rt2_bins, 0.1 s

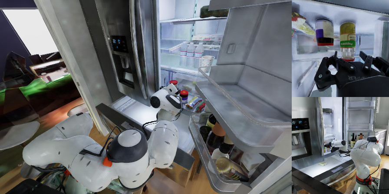R 659 -344 378, 96 -13 -26, 14 99 2, 89. Camera -153 -471 863, 75 34 -57, 35 -93 -9

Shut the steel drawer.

0 108 130 127 132 138 118 34
